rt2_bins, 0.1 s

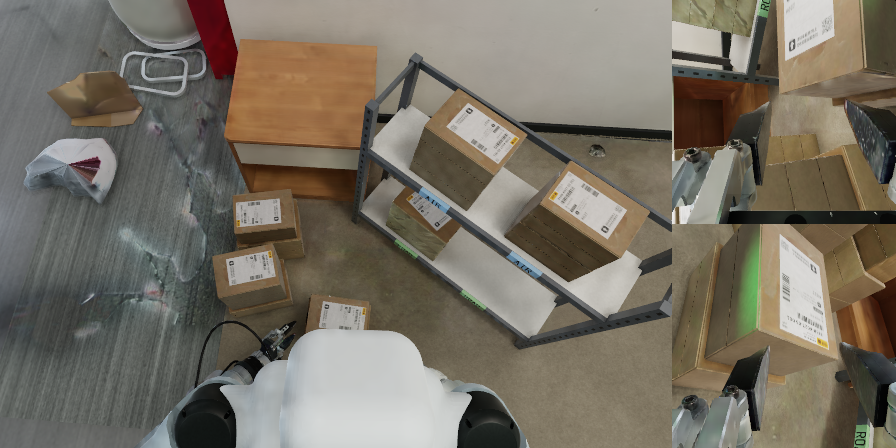R 174 -99 240, 59 65 -48, 67 -7 73, 47. L 199 135 246, 66 -55 -51, -57 7 -82, 47. Camera 46 26 1519, 34 0 -94, 3 -100 1

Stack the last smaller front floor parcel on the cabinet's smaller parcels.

0 128 128 128 128 128 128 136 128 128 128 128 128 128 139
